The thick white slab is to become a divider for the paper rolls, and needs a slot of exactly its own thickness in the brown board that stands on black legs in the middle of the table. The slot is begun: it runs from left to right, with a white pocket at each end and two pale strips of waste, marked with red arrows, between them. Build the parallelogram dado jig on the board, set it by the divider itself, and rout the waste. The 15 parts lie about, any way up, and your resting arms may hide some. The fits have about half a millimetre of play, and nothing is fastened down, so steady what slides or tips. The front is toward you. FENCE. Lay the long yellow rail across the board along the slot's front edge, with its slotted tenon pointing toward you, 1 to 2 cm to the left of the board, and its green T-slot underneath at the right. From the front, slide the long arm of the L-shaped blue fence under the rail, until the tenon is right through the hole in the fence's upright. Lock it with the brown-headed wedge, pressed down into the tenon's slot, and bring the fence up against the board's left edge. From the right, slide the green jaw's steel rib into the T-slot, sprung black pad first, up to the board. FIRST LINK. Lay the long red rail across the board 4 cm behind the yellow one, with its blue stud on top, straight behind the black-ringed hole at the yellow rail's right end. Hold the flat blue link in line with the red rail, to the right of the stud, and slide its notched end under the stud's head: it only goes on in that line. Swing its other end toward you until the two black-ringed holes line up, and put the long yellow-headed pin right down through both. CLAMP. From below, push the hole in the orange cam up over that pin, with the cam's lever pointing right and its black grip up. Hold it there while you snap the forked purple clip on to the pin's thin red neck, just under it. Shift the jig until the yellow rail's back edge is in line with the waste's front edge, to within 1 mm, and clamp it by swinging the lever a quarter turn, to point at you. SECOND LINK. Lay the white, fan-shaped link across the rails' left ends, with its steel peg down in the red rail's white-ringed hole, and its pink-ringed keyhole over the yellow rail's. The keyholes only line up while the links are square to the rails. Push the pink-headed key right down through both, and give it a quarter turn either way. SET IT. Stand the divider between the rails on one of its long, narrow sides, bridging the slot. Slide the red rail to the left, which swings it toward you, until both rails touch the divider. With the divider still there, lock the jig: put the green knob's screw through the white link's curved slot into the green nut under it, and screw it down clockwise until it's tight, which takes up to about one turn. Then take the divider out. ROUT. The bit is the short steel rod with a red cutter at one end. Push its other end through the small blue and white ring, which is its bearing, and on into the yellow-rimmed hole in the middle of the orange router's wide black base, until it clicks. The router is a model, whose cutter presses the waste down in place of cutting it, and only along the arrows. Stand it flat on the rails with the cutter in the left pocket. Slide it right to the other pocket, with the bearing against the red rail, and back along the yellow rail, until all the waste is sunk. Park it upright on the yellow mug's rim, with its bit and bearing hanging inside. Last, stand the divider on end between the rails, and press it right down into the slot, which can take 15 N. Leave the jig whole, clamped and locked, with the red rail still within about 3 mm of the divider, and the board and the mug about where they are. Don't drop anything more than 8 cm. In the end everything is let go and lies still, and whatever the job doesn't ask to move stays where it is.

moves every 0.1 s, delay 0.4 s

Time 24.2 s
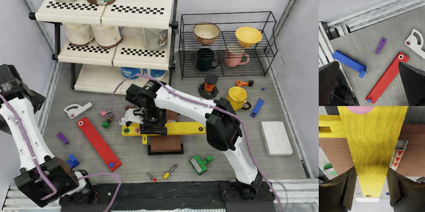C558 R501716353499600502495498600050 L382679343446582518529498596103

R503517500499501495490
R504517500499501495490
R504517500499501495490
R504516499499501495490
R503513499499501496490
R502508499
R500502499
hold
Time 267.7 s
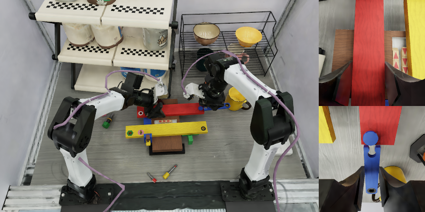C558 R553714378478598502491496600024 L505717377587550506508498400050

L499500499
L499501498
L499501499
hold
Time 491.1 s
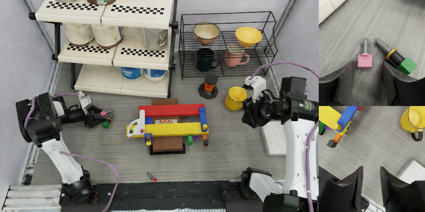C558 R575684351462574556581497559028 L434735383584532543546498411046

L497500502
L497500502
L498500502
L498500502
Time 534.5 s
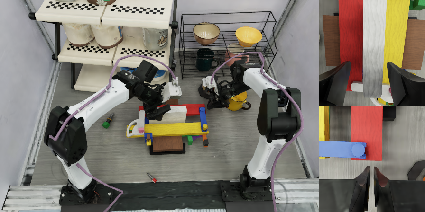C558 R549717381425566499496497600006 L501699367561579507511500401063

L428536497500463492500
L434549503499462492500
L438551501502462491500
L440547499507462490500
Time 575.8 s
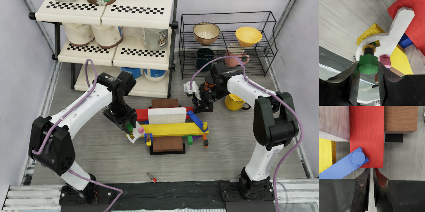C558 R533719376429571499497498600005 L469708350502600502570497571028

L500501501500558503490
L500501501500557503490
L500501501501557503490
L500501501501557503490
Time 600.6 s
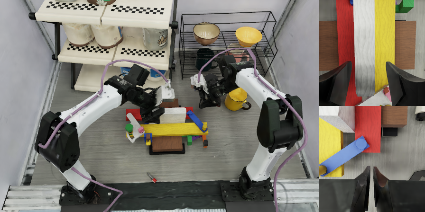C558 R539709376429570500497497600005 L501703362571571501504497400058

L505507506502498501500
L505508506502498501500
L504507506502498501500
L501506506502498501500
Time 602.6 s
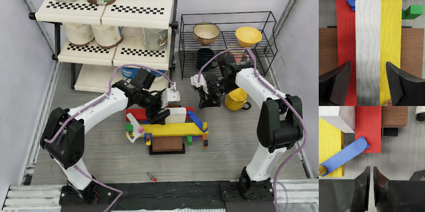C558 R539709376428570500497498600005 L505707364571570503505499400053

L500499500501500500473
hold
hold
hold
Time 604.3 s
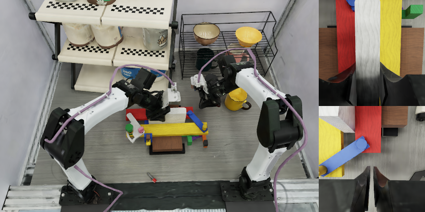C558 R539709376428570500497498600005 L505707363570571503505499400028

L502461499500500493490
L503461500501500492490
L504462500501500492490
L504462500501500492490
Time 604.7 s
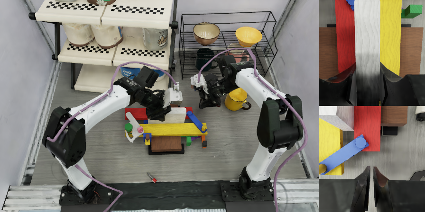C558 R539709376428570500497498600005 L505706363566575502504499400028

L504463500501500492490
L505466501501500492490
L506470501501500491490
L506477501502500492490
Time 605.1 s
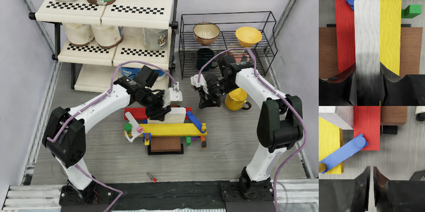C558 R539709376428570500497498600005 L504705363566576502504498400028

L502492501502500497490
L498508502
L496517503500499505490
L496518503500499505490
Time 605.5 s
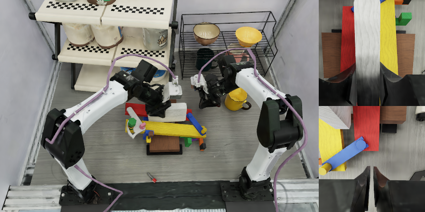C558 R539709376428570500497498600005 L506696363570571501504498400028

L496517503500499505490
L496517503500499505490
L496517503500499505490
L496516503500500504490
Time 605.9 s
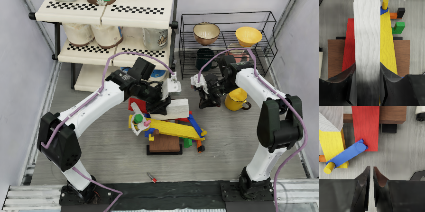C558 R539709376428570500497498600005 L507692362574567502504499400028

L497514503500500504490
L499510503
L500506502
L501503502
hold
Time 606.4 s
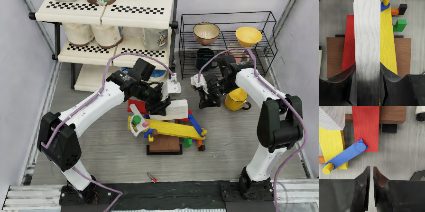C558 R539709376428570500497498600005 L506694362572569503505499400028

L501499501
L502499501
L502499501
L501499501
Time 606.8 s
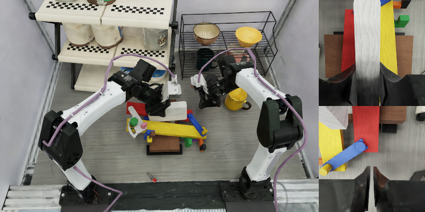C558 R539709376428570500497498600005 L505696363571571502505498400028

L501498501
L501498501
L502498501
L501498501
L501498501
R499478505503500501529 L501500501
R498456509506500502529 L500502501501500500490
R498428511509500504521 L500504501501500501490
R498408510513500505500 L499506501
R500398489510504504500 L499506501500500502490
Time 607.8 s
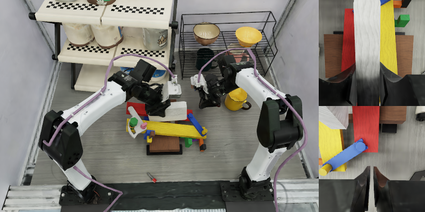C558 R539709376428570500497498600009 L505696363570571502505498400028

R501395468506508502500 L498507501
R502412445492520498500 L498507501500500503490
R502432431480530494500 L498508501500500503490
R502464427470540490500 L498508501500499503490
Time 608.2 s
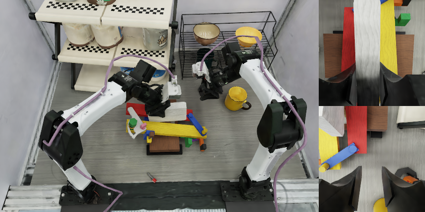C558 R538692382426567506498488599034 L505697363570571502504498400028

R505484432465547488500 L498508501500499503490
R509495443467554488500 L498508500
R512498451470558489500 L498508500
R513502458475561491500 L498507500
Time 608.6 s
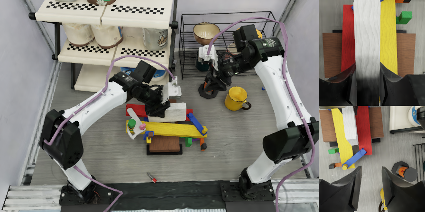C558 R537665370427567516513490599034 L505699363569572502504498400028

R513506464478563493500 L499506500
R511516474482565495500 L499506500
R508523483486566496500 L499506500
R505545496490559495500 L498506500
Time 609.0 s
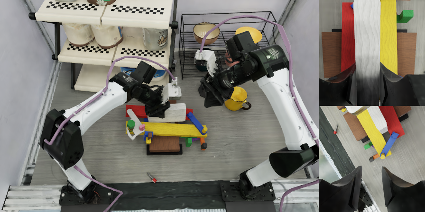C558 R537663352443579520552517584034 L505699363569573502504498400028

R500560508494552494500 L498506500
R499573515498537493500 L498506500
R498574519501524493500 L499506500
R499568518505514495500 L499505500
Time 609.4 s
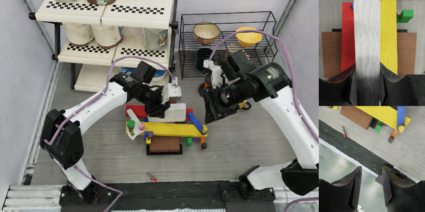C558 R539670339462589524588526541034 L505699363569573502504499400028

R500563515507508496500 L499505500
R498550515510505499500 L499505500
R496539517511504500500 L499505500
R494519520512503502500 L499504500
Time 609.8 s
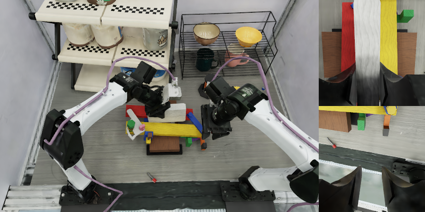C558 R541696336482597518598517507034 L505700363569573502504499400028

R494504520513502502500 L499504500
R495496519512502501500 L499504500
R498495515510502500500 L499504500
R500496512508502498500 L499504500
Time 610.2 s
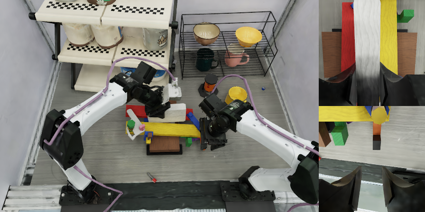C558 R543714334486598516599514503034 L505700363569573502504499400028

R501496511508502498500 L499504500
R501497509507502498500 L499504500
R501497507505502499500 L499503500
R502498505503501499500 L499503500
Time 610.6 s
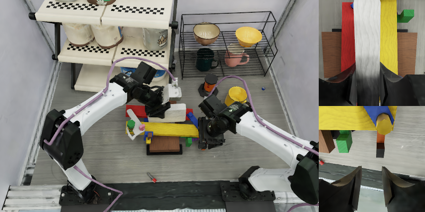C558 R541715336483597520599516504034 L505700363568573502504499400028

R501500502 L499503500
L499503500
L499503500
L499503500
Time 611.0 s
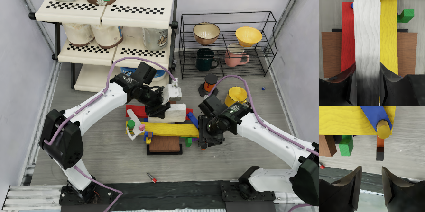C558 R541714338484595525599515503034 L505700363568573502504499400028

L499503500
L499502500
L499502500
L499502500
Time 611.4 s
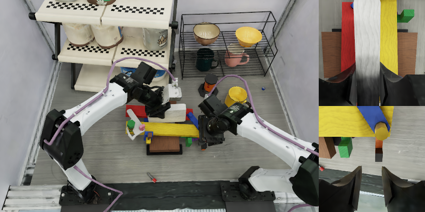C558 R542714339485595527599514503034 L505700363568573502504499400028

L499502500
L499502500
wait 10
L499498499
L499498499
R502506499501500499500 L499498499
R504512499 L499498499
R506518498502499498500 L499498499
R507521498502499498500 L499498499
R505516500503499498500 L499498499
R502512504504499499500 L499498499
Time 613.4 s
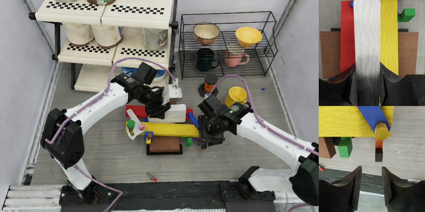C558 R541715339485595526599514503034 L505701363568573502504499400028

R501509507504499499500 L499498499
R501510508504500499500 L499498499
R502510507503500499500 L499498499
R503512506503500498500 L499498499
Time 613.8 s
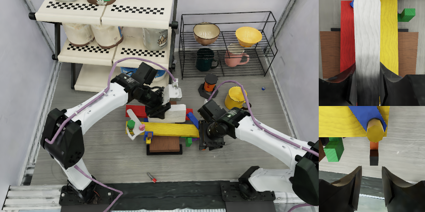C558 R543721337487596524599512503034 L505701363568573502504499400028

R503512506503500498500 L499498499
R503512506502500498500 L499498499
R504509506502500498500 L499498499
R504506505503500498500 L500498500
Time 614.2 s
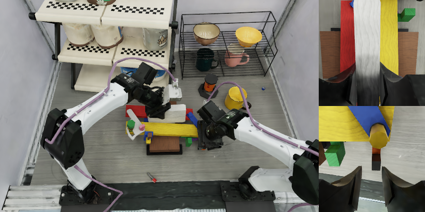C558 R542722338486596526599514504034 L505701363568574502504499400028

R505504504503500498500 L500498499
R506504504502500498500 L500498500
R506503503502500498500 L500498499
R506503503502500498500 L500498499
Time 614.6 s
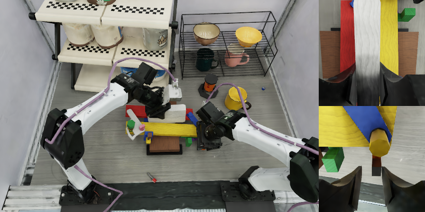C558 R541725338486596526599514504034 L505701363568574502504499400028

R505503503502500498500 L500498499
R504501503 L500498500
R502500503
R501499502 L500498500
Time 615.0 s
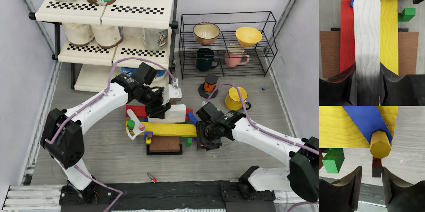C558 R541725338486595526599514504034 L505701363568574502504499400028

hold
hold
L500498500
R502500500
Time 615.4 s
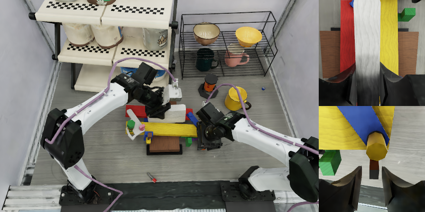C558 R542726339487595527599512505034 L505701363568574502504499400028

R504500500 L500498500
R503501500
hold
hold
hold
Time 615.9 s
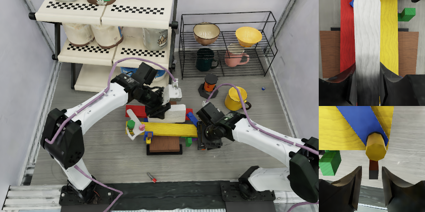C558 R542726339487595528599512505034 L505701363568574502504499400028

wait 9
R500500499499499500466
R500500499499500500466
R500500499499500500478
R500500499500500500487
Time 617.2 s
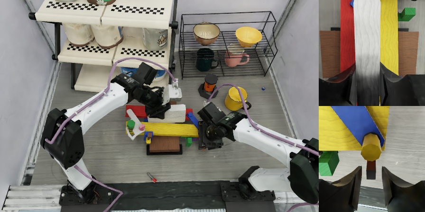C558 R543726339487595528599512505034 L505701363567574502504499400028

R500500500500500500487
R500500500500500500487
hold
hold
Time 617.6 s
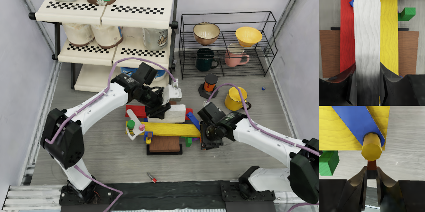C558 R543726339487595528599512505014 L504701363567574502505499400028

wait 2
R503500500501493500490
R505499501503487500490
R509500501504480500490
R510501502505475500490
R512501503506472500490
R512502503506470499490
R512502504507469499490
R512502505507469498490
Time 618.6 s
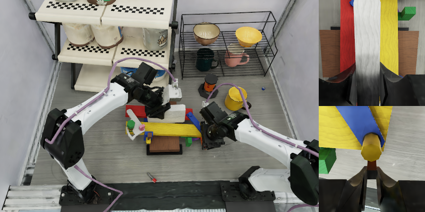C558 R544726340484595528598512516014 L504701363567574502505499400028

R511502506507469499490
R511502507507469499490
R510501508507469499490
R510501509507469498490
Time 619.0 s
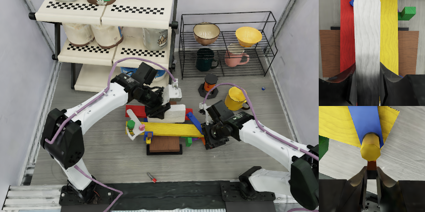C558 R548727340476593526591512541014 L504701363567574502505499400028

R509501510507469498490
R509501511507470498490
R507500508505477498490
R505499508505479498490
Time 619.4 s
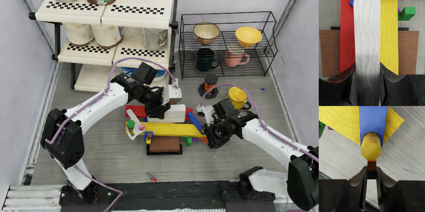C558 R551727342468592524576510564014 L504701363567574502505499400028

R505499508504479498490
R505499507504480498490
R504498508503479499490
R504498508504479498490
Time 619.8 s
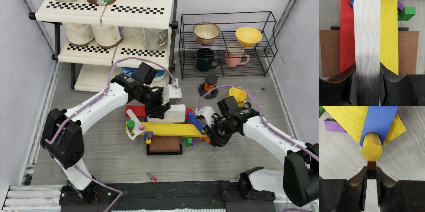C558 R553728345463590520558506581014 L504701363567574502505499400028

R503498507503482499490
R502498505502487499490
R501498503501492499490
R501498501500496499490
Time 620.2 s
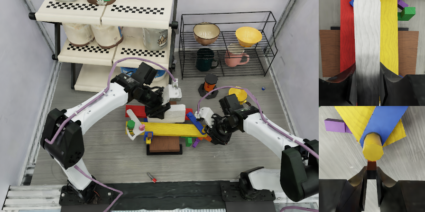C558 R554728347460590517543502590014 L504701363567574502505499400028

R500498500
R500498500
R500498500
R500498500
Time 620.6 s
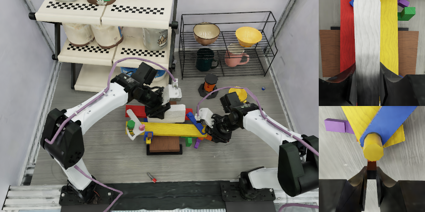C558 R555728348458590514532500595014 L504701363567574502505499400028

R500498500
R500498499
hold
hold
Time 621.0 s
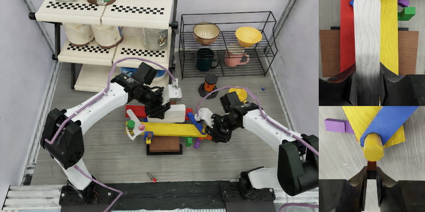C558 R555728348458590514531500595014 L504701363567574502505499400028

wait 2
R498498500 L499499500
R497498500 L498499500
R495498501501500501490 L496498500
R494498501 L495498501
R492497501 L494499500
R491497502501500502490 L493499500
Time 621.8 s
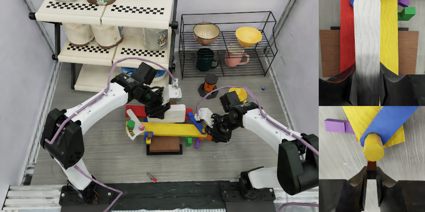C558 R555728348459590513530500595014 L504701363567574502505498400028

R490497502 L493499500
R489497502500500503490 L493500500501499501490
R490497502501500503490 L493500500
R491498502501500503490 L494500500
